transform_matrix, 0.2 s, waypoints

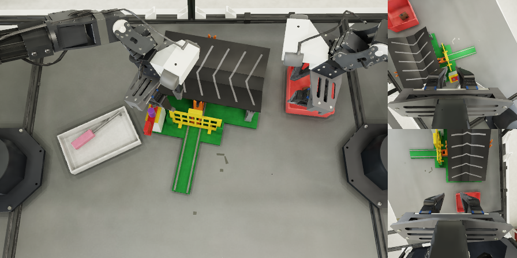R 127 -207 184, 7 33 -94, 98 -21 0, 49. L 114 41 158, -28 -40 -87, -86 50 5, 31. Camera -146 -1 780, 30 0 -95, -1 -100 0
right matrix: 0.197 0.978 0.074 0.127 0.919 -0.211 0.334 -0.207 0.342 0.002 -0.940 0.184; gripper: 0.049
left matrix: -0.418 -0.864 -0.283 0.114 -0.769 0.502 -0.396 0.041 0.484 0.052 -0.874 0.158; gripper: 0.031

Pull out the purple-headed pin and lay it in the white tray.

right matrix: 0.196 0.978 0.074 0.127 0.919 -0.210 0.334 -0.207 0.342 0.003 -0.940 0.184; gripper: 0.050
left matrix: -0.473 -0.786 -0.398 0.116 -0.660 0.616 -0.431 0.066 0.584 0.059 -0.810 0.170; gripper: 0.032
